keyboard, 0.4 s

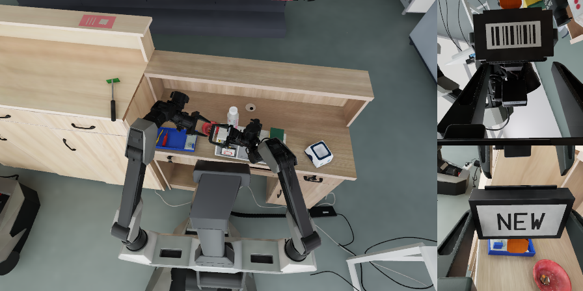R -27 870 585, -97 -3 25, 25 -31 92, 76. L -58 833 586, 80 60 0, 25 -34 90, 56. Camera 1104, -1 86 51, 100 1 0

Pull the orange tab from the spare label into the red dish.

R> x41 L> d5 f43 w14 k3 e4 l10 x10
